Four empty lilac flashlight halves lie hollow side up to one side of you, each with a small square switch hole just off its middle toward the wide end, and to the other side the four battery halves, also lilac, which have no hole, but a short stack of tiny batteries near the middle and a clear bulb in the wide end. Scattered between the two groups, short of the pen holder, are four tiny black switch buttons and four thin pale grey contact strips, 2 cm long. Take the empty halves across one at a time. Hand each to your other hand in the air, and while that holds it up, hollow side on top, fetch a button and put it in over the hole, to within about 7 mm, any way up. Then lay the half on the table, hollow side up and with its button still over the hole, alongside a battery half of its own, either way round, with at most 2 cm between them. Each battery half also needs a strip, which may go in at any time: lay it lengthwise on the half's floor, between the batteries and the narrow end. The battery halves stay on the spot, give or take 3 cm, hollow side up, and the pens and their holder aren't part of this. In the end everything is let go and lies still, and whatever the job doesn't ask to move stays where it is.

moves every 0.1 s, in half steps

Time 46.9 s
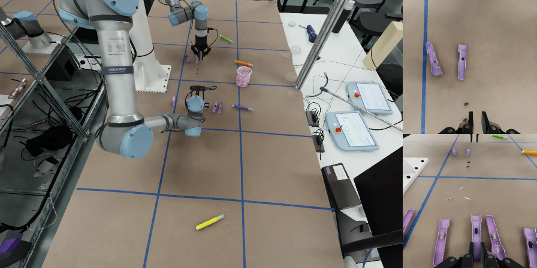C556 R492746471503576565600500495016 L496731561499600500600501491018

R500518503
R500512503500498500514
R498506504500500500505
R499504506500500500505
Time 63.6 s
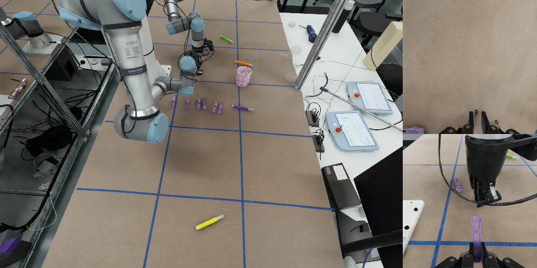C556 R484732524506576564600500491016 L490747558500600500530500405017

L497526500
L496518498
L496512498
L497508500500502500483
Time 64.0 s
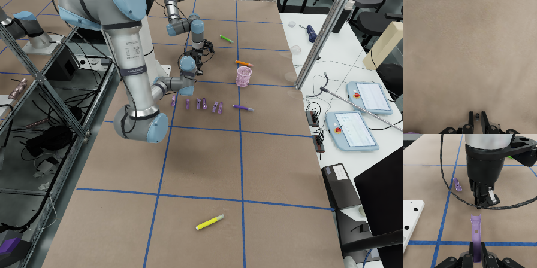C556 R484732524506576564600500491016 L490750558500600500530501405017

L499504498500502500483
L499502498500502500483
hold
L499490498
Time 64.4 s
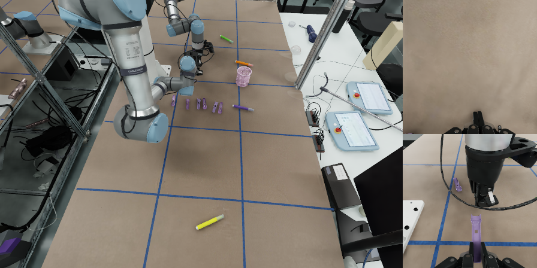C556 R484732524506576564600500491016 L490750559500600501530501405004

L499478498
L499442493500494500500
L498410488500488500497
L496382467500460500497
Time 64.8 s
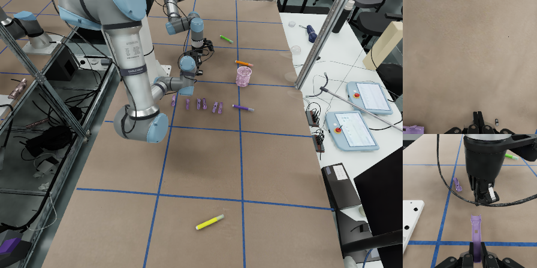C556 R484732524506576564600500491016 L490745558500600501531501405004

L492364447500432500497
L485378416499394498497
L479396393499362498497
L476430380499344498497
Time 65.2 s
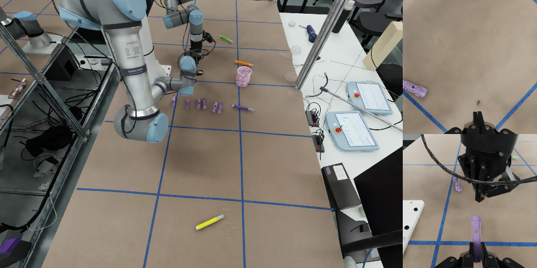C556 R484732524506576564600500491016 L488731549500600500565500424004

L471456374500338500497
L474482390500358500497
L478498407500380500497
L485512437500418500497
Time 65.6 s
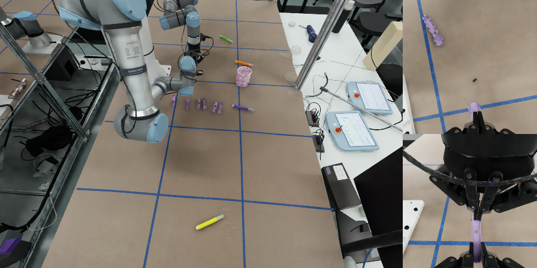C556 R484732524506576564600500491016 L485728536500600500597500474004

L491522461500448500497
L495522478500472500497
L498520488500486500497
L499512493500494500497
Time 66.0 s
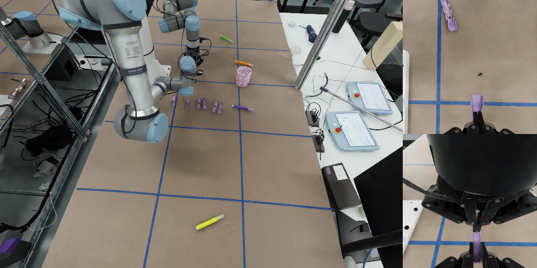C556 R484732524506576564600500491016 L484730532500600500600500490004

L499506496
hold
hold
hold
hold
